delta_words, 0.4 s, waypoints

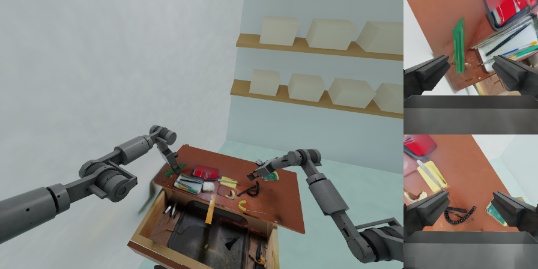R 288 837 549, -16 90 41, 81 -12 58, 74. L -169 860 591, 10 99 12, 65 3 -76, 74. Base. Camera 1122, 0 70 71, 100 1 0

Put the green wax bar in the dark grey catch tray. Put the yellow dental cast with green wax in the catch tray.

R left 58 down 58 near 127 tipnear 16 ccw 33 tipright 15 L right 0 tipaway 0 B500500500
